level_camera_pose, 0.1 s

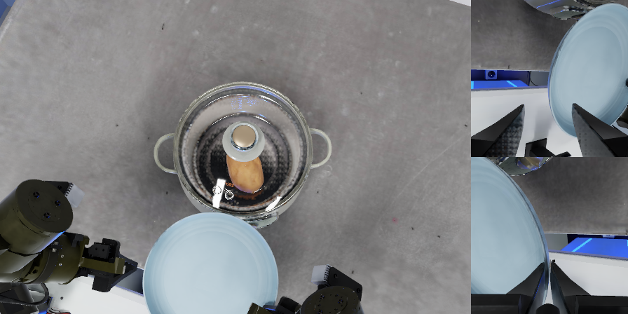R 49 633 -69, -46 86 24, 75 52 -41, 4. L -158 583 -3, 51 86 -7, 85 -51 -13, 41. Camera 812, 0 97 25, 100 0 0
R512658233454586524575552459004 L460646249551586493585449487041

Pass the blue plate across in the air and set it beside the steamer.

R512658233454586524575552459000 L461646249551586492585449488039
